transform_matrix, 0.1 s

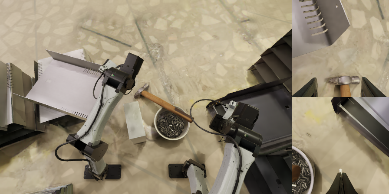R 212 -344 234, 39 -19 -90, -48 -88 -2, 2. L 425 111 291, 57 31 -76, 73 -62 29, 50. Camera 67 -17 881, 40 1 -92, -1 -100 -1
right matrix: 0.790 -0.477 0.386 0.212 -0.440 -0.879 -0.185 -0.344 0.428 -0.024 -0.904 0.234; gripper: 0.002
left matrix: 0.384 0.728 0.568 0.425 0.721 -0.620 0.308 0.111 0.577 0.292 -0.763 0.291; gripper: 0.050

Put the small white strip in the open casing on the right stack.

right matrix: 0.794 -0.427 0.432 0.230 -0.400 -0.903 -0.157 -0.384 0.457 -0.049 -0.888 0.231; gripper: 0.000
left matrix: 0.402 0.739 0.541 0.440 0.754 -0.602 0.262 0.077 0.520 0.303 -0.799 0.259; gripper: 0.051
